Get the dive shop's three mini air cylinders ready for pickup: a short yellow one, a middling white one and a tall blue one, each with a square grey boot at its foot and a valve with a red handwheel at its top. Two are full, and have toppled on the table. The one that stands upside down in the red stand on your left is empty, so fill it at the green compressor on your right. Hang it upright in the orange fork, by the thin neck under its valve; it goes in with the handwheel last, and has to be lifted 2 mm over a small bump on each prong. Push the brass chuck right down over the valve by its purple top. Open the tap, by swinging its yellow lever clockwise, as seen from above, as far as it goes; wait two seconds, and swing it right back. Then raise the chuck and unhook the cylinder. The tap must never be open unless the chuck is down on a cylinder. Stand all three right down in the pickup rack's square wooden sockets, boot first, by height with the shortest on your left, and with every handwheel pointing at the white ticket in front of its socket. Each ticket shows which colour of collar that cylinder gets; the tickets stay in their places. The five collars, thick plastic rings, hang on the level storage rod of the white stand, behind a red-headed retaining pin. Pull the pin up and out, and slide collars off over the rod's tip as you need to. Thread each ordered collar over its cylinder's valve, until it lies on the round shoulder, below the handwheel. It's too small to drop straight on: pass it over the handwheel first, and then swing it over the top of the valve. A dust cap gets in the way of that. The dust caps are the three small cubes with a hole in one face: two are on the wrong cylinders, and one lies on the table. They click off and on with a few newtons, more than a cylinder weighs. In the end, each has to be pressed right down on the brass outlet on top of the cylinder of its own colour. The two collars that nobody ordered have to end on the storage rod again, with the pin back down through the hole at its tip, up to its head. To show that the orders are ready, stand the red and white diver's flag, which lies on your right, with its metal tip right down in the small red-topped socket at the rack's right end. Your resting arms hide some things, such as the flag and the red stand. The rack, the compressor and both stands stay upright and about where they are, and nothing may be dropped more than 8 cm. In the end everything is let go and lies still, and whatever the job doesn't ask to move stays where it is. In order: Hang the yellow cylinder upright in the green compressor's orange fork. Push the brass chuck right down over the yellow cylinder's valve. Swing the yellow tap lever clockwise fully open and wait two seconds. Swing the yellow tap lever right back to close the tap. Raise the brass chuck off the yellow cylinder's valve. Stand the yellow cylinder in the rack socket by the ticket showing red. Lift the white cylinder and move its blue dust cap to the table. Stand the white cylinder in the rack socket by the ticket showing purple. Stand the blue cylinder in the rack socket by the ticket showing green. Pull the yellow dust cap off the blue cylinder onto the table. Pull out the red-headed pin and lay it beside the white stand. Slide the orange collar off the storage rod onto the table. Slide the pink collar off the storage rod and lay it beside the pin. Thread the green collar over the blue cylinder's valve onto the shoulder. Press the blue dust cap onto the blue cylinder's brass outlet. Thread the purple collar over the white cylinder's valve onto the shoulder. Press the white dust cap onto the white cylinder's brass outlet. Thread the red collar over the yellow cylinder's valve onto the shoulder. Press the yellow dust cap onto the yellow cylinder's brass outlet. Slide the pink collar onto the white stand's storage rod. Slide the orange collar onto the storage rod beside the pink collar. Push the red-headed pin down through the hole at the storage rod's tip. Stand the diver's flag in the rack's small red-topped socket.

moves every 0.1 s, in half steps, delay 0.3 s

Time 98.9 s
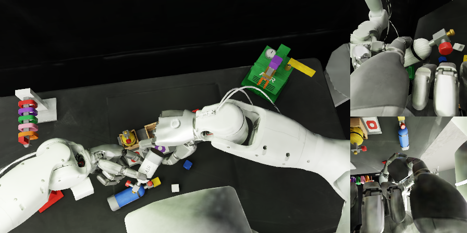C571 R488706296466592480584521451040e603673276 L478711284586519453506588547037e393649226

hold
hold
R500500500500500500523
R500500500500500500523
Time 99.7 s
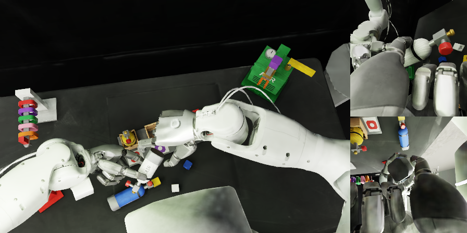C571 R488706296466592480585521451057e603673276 L478711284586519453506588547037e393648227

hold
R502492500
R504482501
R505476503
R505476503
R504478501
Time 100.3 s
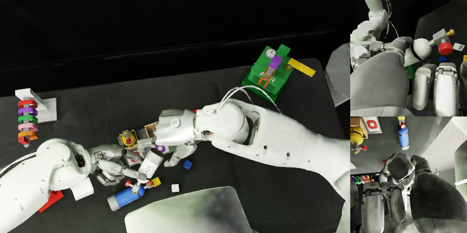C571 R488703296466592480584521451057e603672276 L478711284586519454506588547037e393648227

R504478501
R503478503
R503478503
R504486501
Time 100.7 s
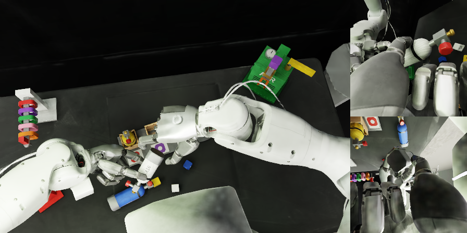C571 R489699297466592480584521451058e604671276 L478711284586519454506588547037e393648227

hold
hold
hold
hold
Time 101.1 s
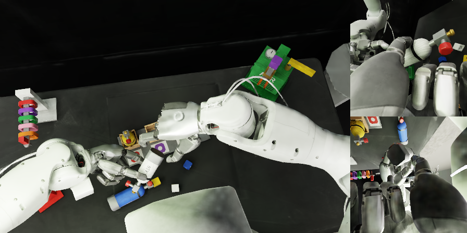C571 R490696297466592481584521451058e604669277 L478711284586519453506588547037e393649226

L502500498497498497490e500504500
L507498497489490487490e497514493
L509498496477480474490e495528485
L506498499469472464490e495538476
L497500503464464459490e494542470
L486504507459458456490e494542462
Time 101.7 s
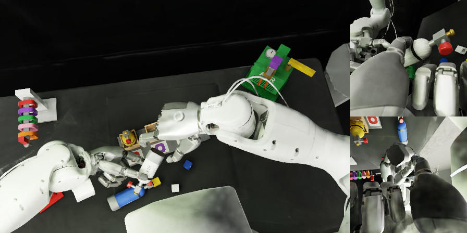C571 R490696297466592480584521451058e604669277 L479711283591506459512591540037e393652225

L473510512456454457490e494540456
L460516514457454462490e496534454
L450524513462456467490e496526456
L450526511469462473490e498518463
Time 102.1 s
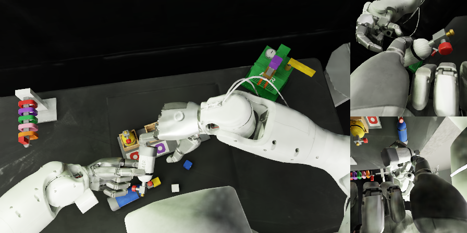C571 R490696297466592480584521451058e604669277 L477711285594468492533593519037e392660218

L457524507476472480490e498512473
L473516502484482488490e500506484
L490506500495494497490e500502492
hold
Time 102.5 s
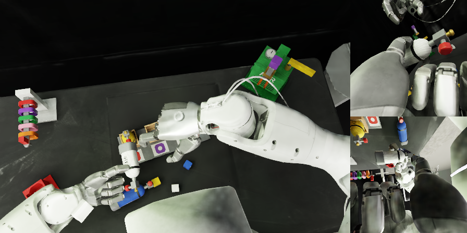C571 R490696297466592480584521451058e604669277 L467716288584452526548587509037e391664211

hold
hold
hold
L505498507499496496490e502504502
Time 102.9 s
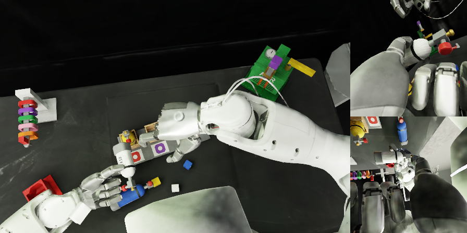C571 R490696297466592480584521451058e604669277 L466716288582451530549587508037e391665209

L517490526496490489490e506516510
L534478549493484478490e514534520
L546470568489476467490e522550528
L553470582483468457490e532566530
L552472588475462449490e544580524
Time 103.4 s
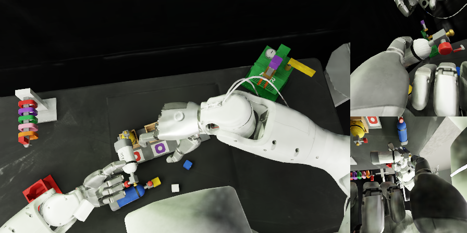C571 R490696297466592480584521451058e604669277 L469714293575445537556583509037e393670211

L542482585466460443490e554588516
L531498579456460439490e565592504
L522516568451460436490e574592492
L513536552445462434490e580586481
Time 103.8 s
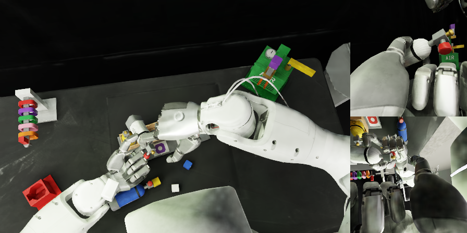C571 R490696297466592480584521451058e604669277 L479708312538434565579560515037e402684215

L507552534442468438490e580576471
L502560517446472441490e580566465
L501562504453478446490e574552463
L503556497461484454490e563538465
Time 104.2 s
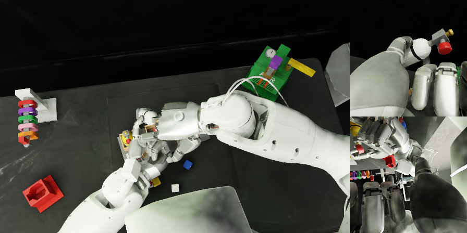C571 R490696297466592480584521451058e604669277 L482715324489461591594525522037e417702212

L501544494469488466490e549526472
L501526494482494480490e528514484
L502508498495498493490e512506494
hold
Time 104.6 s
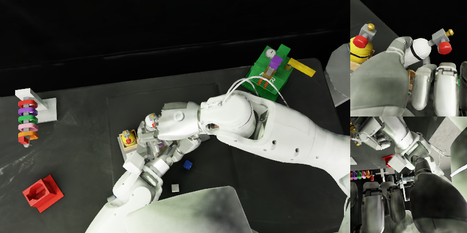C571 R490696297466592480584521451058e604669277 L482727324469498595595501531037e429711206

hold
hold
hold
L500506500
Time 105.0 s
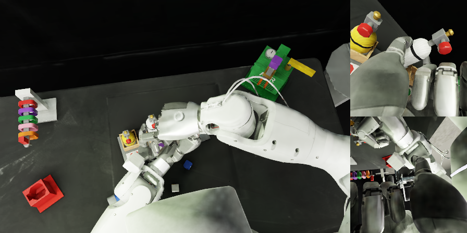C571 R490696297466592480584521451058e604669277 L482728324468501595595499532037e432712205

L500510502502502498490
L500514502
L500516500
L500512500
L500510500
L500514500
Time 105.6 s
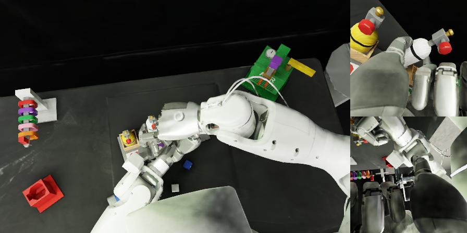C571 R490696297466592480584521451058e604669277 L482731324469500595595498531037e432712205

L500512500
L500508500
L500508500
L500508500
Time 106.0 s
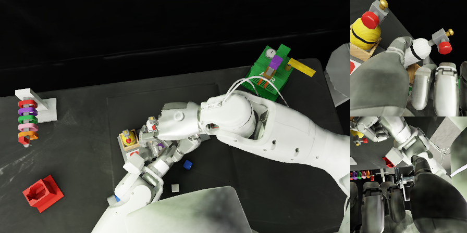C571 R490696297466592480584521451058e604669277 L482733324469500595595498531037e433712205

L500508500
L500506500
L500506500
L500506500
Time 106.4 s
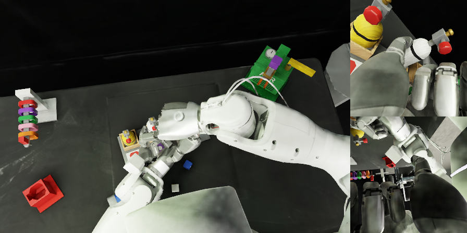C571 R490696297466592480584521451058e604669277 L482735324469500595595498531037e433712205

L500504500
L500504500
L500506500
L500506500
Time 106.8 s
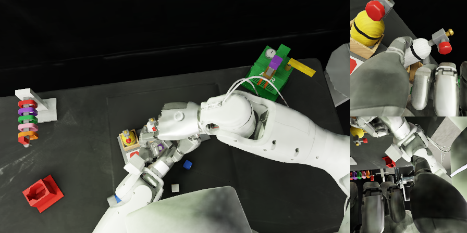C571 R490696297466592480584521451058e604669277 L482736324469500595595498531037e434713205

L500506500
L500506500
L500506500
L500506500
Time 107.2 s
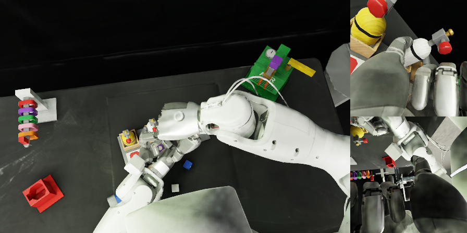C571 R490696297466592480584521451058e604669277 L482738324469500595595498531037e434713205

hold
hold
hold
hold
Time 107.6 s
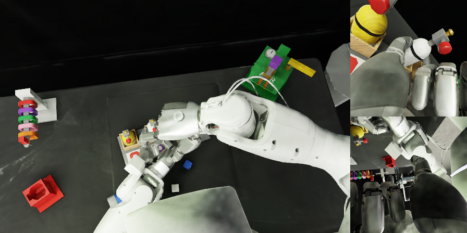C571 R490696297466592480584521451058e604669277 L482738324469500595595498531037e434713205

L500502500500500502523
L500502500500500502523
L498500500498500500520
L500498500
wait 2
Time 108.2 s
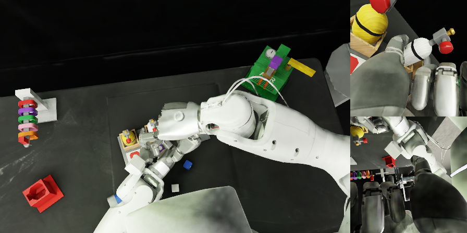C571 R490696297466592480584521451058e604669277 L482739324469500595595498531054e434713205

hold
L502492492
L503486486
L504486484
L504484484
L504484484
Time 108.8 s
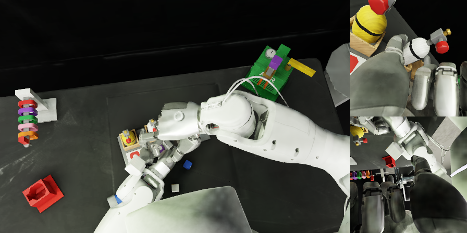C571 R490696297466592480584521451058e604669277 L482737323469501595595498531054e433713204

L504484484
L502492490
hold
hold
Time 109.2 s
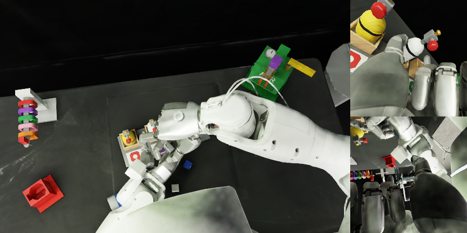C571 R490696297466592480584521451058e604669277 L483733320469501595595498531054e432712202

hold
L484498470e479490473
L460490415502504498500e443468426
L458488404502506498500e436458420
L480494450e468476460
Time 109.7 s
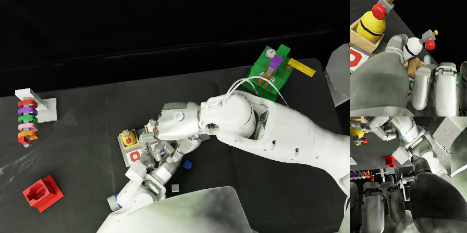C571 R490696297466592480584521451058e604669277 L482733317469500595595498531054e430711198

L496498491
hold
hold
hold
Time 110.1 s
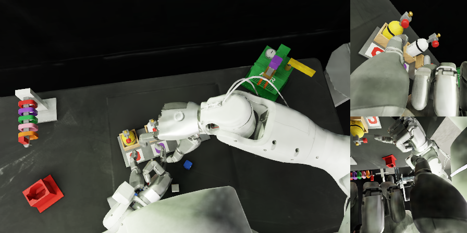C571 R490696297466592480584521451058e604669277 L477731305471500596596497529054e421705189

L446472523506492510500e480488506
L347410562521478527500e446464514
L330390564524476532500e439458517
L417440531513488517500e469478509
L485488505
hold
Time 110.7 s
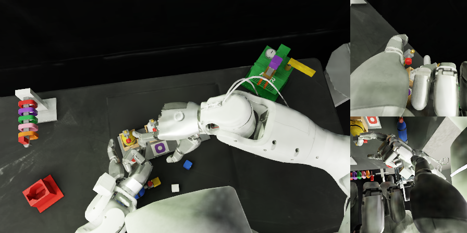C571 R490696297466592480584521451058e604669277 L453717314461484591591508540054e416702190

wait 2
L471494518503496507500e493496511
L398474563504486526500e478486536
L314438599507474543500e464470562
L263398605510464545500e456458568
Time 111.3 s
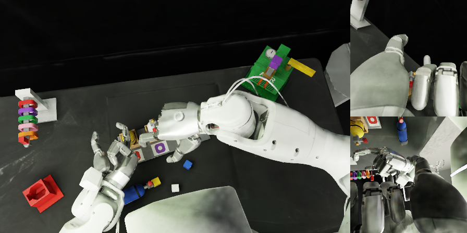C571 R490696297466592480584521451058e604669277 L449715316460481590590510543054e412699194

L269382579510462539500e462454559
L343408541507474524500e476468536
L440460513504490509500e491486512
L491494502
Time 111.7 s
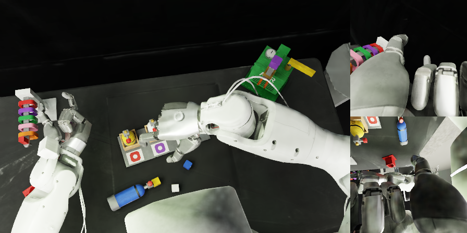C571 R490696297466592480584521451058e604669277 L405697336448462577571532563054e406693203

hold
hold
hold
R493502496498500502500e495500503
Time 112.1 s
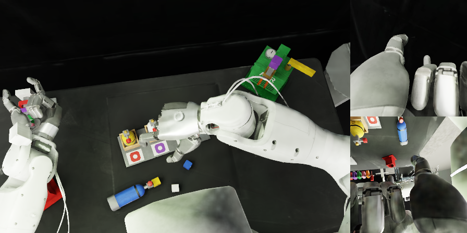C571 R490696297466592480584521451058e604669277 L397692338447459574566534567054e404690207

R471502481493498505500e485498511
R447502461488496508500e469496520
R426504444482494508500e455490529
R415508432476494507500e441484534
R411518421472496504500e430478536
R412532417472500498500e422470536
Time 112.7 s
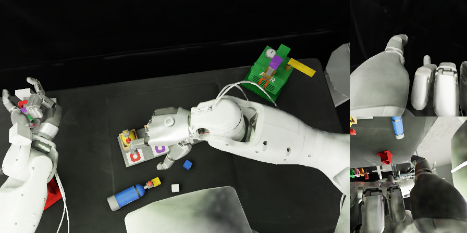C571 R479697289462588471585520451058e597668281 L397692338447459574566534567054e404690207

R420548418474506490500e415464532
R434566428475512482500e412458527
R453584444479518473500e409450521
R475600466487524466500e411446513
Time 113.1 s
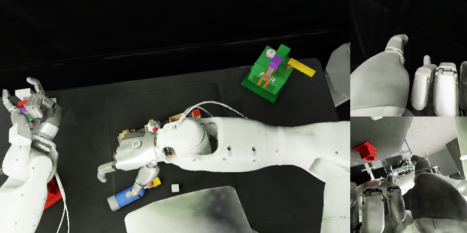C571 R461703272463580453585508447058e582662288 L397692338447459574566534567054e404690207

R496608489496530464500e415446503
R513608513502532462500e421448497
R529598535508532463500e428454492
R537582547513530468500e439458488
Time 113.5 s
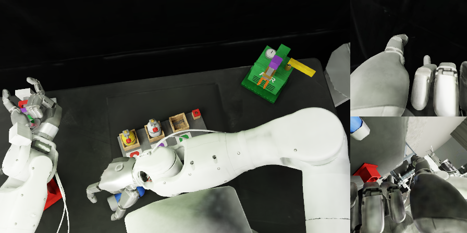C571 R455724264473582450572483433058e563651291 L397692338447459574566534567054e404690207

R538564552516528473500e450466487
R533544544515522481500e463476490
R520524529508512490500e479486493
R508508512503504497500e493494496
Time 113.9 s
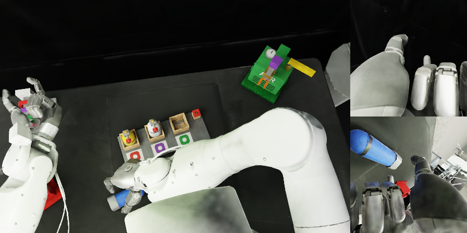C571 R463743274484592464547475415058e550643289 L397692338447459574566534567055e404690207

hold
hold
hold
hold
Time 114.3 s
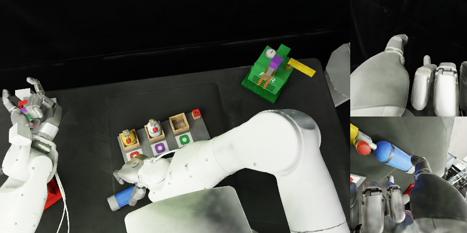C571 R465745277486593466543475413058e546641288 L397692338447459574566534567055e404690207

R497510497
R495520493498500500500
R496522491496500499500
R495522493e507532504
R497522493e507536504
R497522493
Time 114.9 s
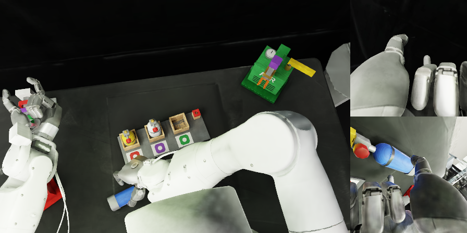C571 R464748276486593465543474414058e546644288 L397692338447459574566534567055e404690207

R497514495
R498508498
R498510498
R498508498498500500460e508516502
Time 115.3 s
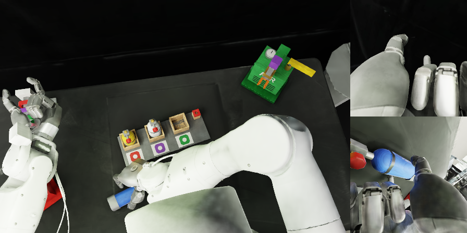C571 R464752274486593465543474414058e546649288 L397692338447459574566534567055e404690207

R500502500498500500460e510512502
R502500502500500500464
R502500500502500500464
R500500500500500500464
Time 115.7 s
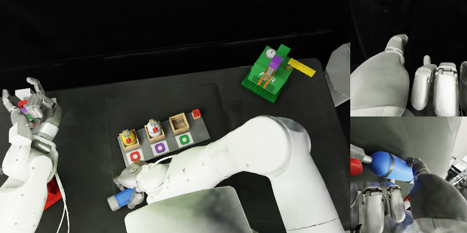C571 R463753274486592464543473414039e546650288 L397692338447459574566534567055e404690207

R500492500
R500482500
R500478502
R500480500
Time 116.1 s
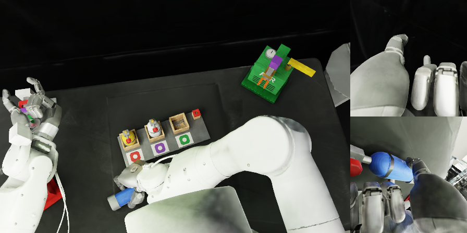C571 R464753274486592464543473414039e547650288 L397692338447459574566534567055e404690207

R500480500
R498478500
R498478500
R500480500e512492503
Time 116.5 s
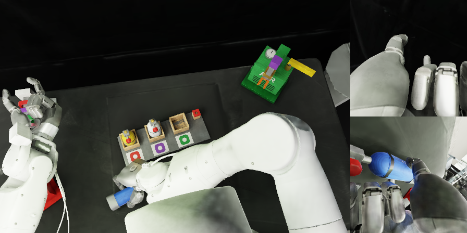C571 R463748274486592464543473414039e548647289 L397692338447459574566534567055e404690207

R500488500e510498502
R500498502
R500500500
hold
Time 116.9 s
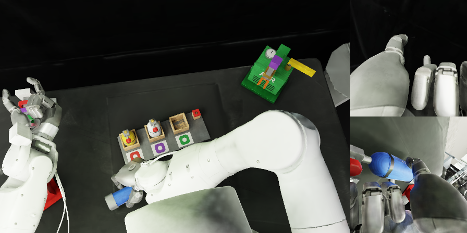C571 R463745274486592464543473414039e549645289 L397692338447459574566534567055e404690207

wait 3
R499498496495502503490e506504501
R494490482480510508490e521518505
R487478468461520518490e543536508
R481462467445528527490e564550508
R478444481435536535490e581562504
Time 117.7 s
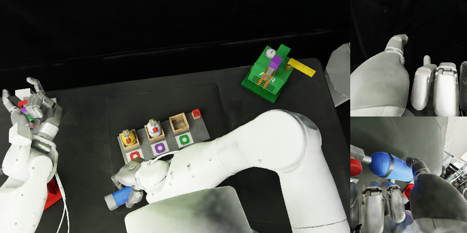C571 R463744272482589458541468415039e553648290 L397692338447459574566534567055e404690207

R482426506429544543490e595570495
R494416544428554547490e606572483
R516418582432560548490e611570470
R542426614440566550490e610562457
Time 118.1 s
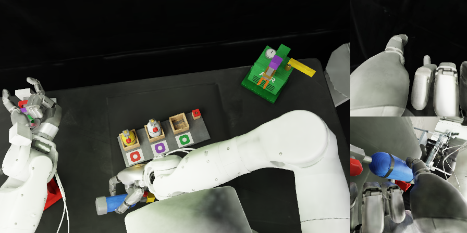C571 R458731268448553433532439428039e569660289 L397692338447459574566534567055e404690207

R572440635449568546490e606550448
R596458640456566539490e599538444
R610476631466562533490e584526445
R608488610476552525490e569514450
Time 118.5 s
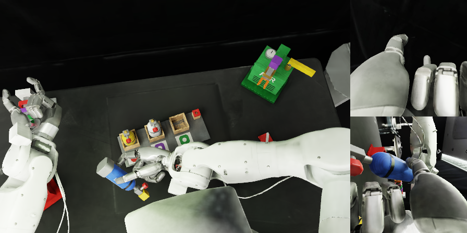C571 R466715291410498456528420446039e591672282 L397692338447459574566534567055e404690207

R589494579486540517490e550508462
R553496545492524508490e528502478
R521500515497508503490e510500492
R503500503
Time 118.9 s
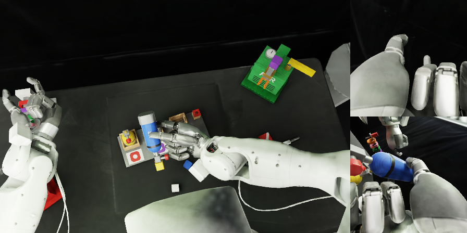C571 R487711314404474496525416452039e605677273 L397692338447459574566534567055e404690207

hold
hold
hold
R500498500498500502490e500500500
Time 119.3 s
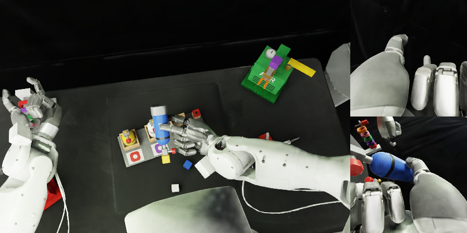C571 R490711317404473500524416452039e608677271 L397692338447459574566534567055e404690207

R497494503493502505490e498504500
R494490507488506510490e497510497
R492486510482510514490e493516496
R491484514477512519490e491520496
R492482519472514522490e489524493
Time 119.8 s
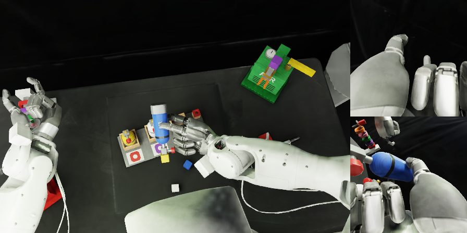C571 R489710317405469503526414456039e607678270 L397692338447459574566534567055e404690207

R493482523468516526490e488528491
R496484526462518530490e486530489
R500490529458520532490e485534486
R503494531454522533490e484536482
